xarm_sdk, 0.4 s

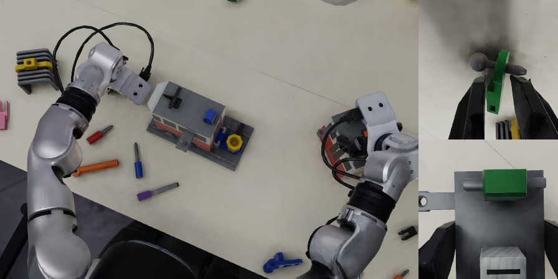R 425 -205 111, 36 35 -87, 70 -72 0, 68. L 350 304 20, 2 22 -98, -100 8 0, 22. Camera 105 -42 946, 23 10 -97, 40 -92 0
right.set_servo_cartesian([424.5, -205.2, 111.4, -180.0, -29.8, 44.0])
right.set_gripper_position(699)
left.set_servo_cartesian([350.0, 304.4, 19.8, -179.9, 12.8, -94.8])
left.set_gripper_position(228)

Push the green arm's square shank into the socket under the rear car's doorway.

right.set_servo_cartesian([424.5, -205.2, 111.4, -179.9, -29.8, 44.0])
right.set_gripper_position(281)
left.set_servo_cartesian([348.9, 305.3, 17.5, -180.4, 13.2, -95.0])
left.set_gripper_position(199)
